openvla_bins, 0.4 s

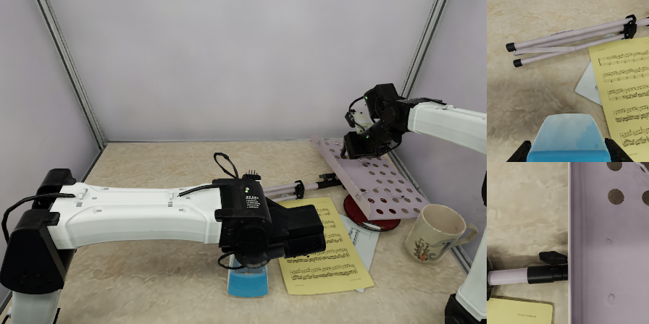R 309 -22 807, -17 33 93, 98 -8 20, 42. L 13 134 576, -1 8 100, 100 1 1, 53. Camera 666, -1 -77 -64

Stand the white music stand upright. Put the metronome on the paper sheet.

128 128 128 128 128 128 114 129 129 128 128 128 128 30
